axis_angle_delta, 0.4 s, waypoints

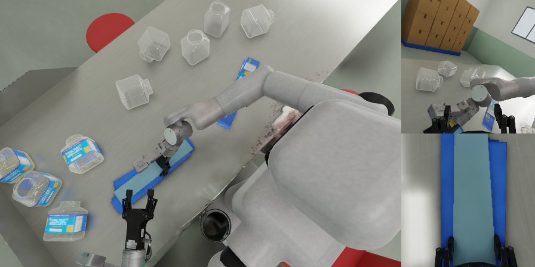R 367 194 15, 7 54 -84, 99 -13 0, 60. L 275 271 317, 69 -73 -3, -63 -61 48, 70. Camera 141 168 959, 20 -21 -96, -72 -70 0

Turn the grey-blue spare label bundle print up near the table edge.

right position: 0.0 -0.7 2.5; rotation: -0.87 -0.31 0.38 0.9; gripper: 2.0
left position: 0.8 0.0 -0.4; rotation: -0.88 -0.21 -0.42 6.5
